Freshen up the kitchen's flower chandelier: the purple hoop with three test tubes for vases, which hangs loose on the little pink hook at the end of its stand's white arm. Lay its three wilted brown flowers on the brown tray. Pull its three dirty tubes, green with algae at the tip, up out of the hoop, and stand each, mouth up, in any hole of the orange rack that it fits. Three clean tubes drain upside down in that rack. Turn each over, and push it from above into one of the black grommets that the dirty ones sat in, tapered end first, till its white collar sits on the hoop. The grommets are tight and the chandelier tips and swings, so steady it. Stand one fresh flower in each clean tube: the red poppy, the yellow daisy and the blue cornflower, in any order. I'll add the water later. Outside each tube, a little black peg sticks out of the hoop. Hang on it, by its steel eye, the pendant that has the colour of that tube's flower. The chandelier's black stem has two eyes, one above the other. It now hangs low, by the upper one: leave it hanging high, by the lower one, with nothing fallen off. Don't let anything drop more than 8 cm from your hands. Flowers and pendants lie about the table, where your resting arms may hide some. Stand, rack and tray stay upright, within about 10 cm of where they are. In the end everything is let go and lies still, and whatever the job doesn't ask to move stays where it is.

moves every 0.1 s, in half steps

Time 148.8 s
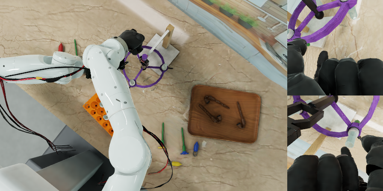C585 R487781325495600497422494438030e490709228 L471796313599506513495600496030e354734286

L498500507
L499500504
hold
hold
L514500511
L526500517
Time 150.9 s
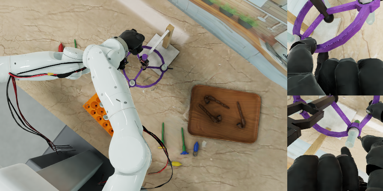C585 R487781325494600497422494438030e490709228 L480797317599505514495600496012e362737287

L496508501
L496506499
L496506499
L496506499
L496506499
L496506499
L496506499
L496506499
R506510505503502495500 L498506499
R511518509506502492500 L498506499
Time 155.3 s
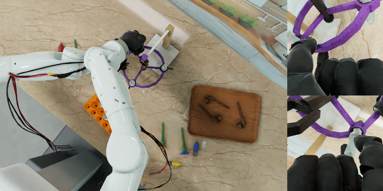C585 R490785326499600500421500438014e488712229 L480797317599505514496600496012e362737287

R500484500 L496504501
R500482500 L496504501
R499484502 L496504501
R499484502 L496504501
R499482502 L496504501
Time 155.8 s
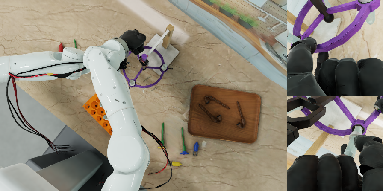C585 R490782326499600500421499438014e489710229 L480797317599505514496600496012e362737287

R499480502 L498506501
R499482502 L498506501
R499482502e509500495 L498506501
R499480502e509500495 L498504499
R499482502 L498504499
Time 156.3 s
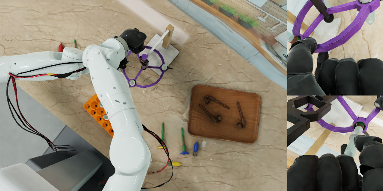C585 R490779326499600500421499438014e490709228 L480797318599505514496600497012e362737287

R499484502 L498506499
R497482503 L498506499
R497480503 L498506499
R499478502 L498504499
R499482502 L498506499
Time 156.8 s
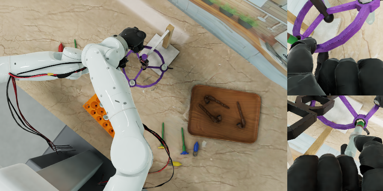C585 R490775326499600500421500438014e491707228 L480797318599505514496600497012e362737287

R501484502 L498506499
R500484500 L498506499
R500482500 L498504499
R498484501 L498504499
R499490502 L498506499
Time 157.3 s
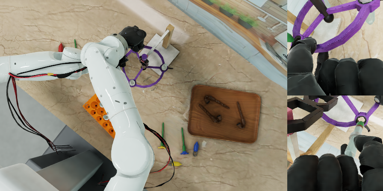C585 R490772326499600500421500438014e492705228 L480797318599505514496600497012e362737287

R501494502 L498506499
R500496500 L498506499
L498504499
L498504499
L498506499
L498506499
L498504499
L498504499
L498506499
L498506499501500502523
L498504499501500502523
L498504499500500500515
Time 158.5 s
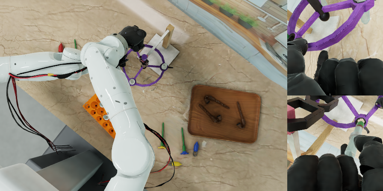C585 R490772326499600500421500438014e492705228 L479798317599506514494600497029e362737287

L502496501
L504494501
L504494501
L504494501
R493478498499496498490 L482494497
R486456494499492498490 L459492495
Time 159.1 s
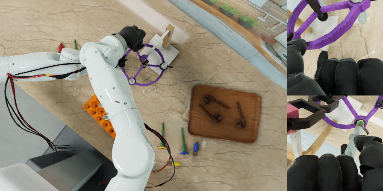C585 R489769326499600500422499437014e493704228 L476798317599506514495600497030e360736287

R465462481499482498490 L450494494
R449480467498476499490 L457492494
R445492462496478499490 L465492494
R452496458497478497490 L482494497
R456500450499476496490 L498494499
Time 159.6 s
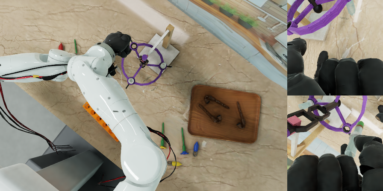C585 R476765317501600498436499424014e500698224 L467798316599506514494600497030e351733286

R455502444499476498490 L504494499
R473502466499486498490 L504494501
R479500462499486498490e526508482 L504494501
R474496447502482499490e538508472 L504494501
R462498432501478502490 L504494501
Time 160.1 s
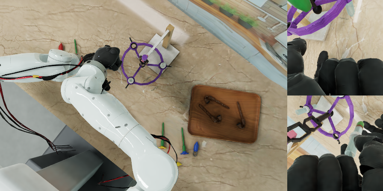C585 R468764305502600498449500414014e508697219 L467798316599506514495600497030e351733286

R476498459500486500490 L504494501
R481500462502484499490 L504494499
R474502447502478499490 L504496499
R466504433502476499490
R480504460502486499490e521514479
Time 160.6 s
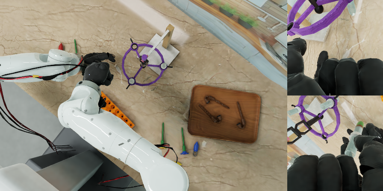C585 R461764293503600501464502407014e514696213 L467797316599505514495600497030e351733286

R477510463500484500490e518522482
R463518450499478502490
R456520442498474501490
R457528446498476499490
R456534448498474499490
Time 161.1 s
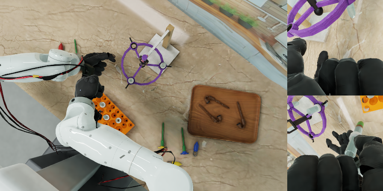C585 R452768281502600501482502402014e517700209 L467797316599505514495600497030e351733286

R454538451496474501490e505534490
R458544454496476501490e504540493
R461546459496480501490
R467542466496482499490
R473534472496486499490
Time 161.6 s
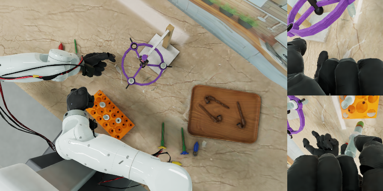C585 R443777272502600500500500400013e518706208 L467797316599505514495600497030e351733286

R483522484498492501490
R488522489500494500490e499524496
R491524492499494498490e499526496
R493526490496494499490
R494522493
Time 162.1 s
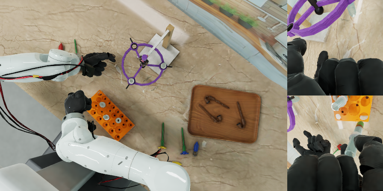C585 R440781270503600499506499400013e517710208 L467797316599505514495600497030e351733286

R494520495
R494518495500496500490
R496518495
R496518495498496501490
R499514496
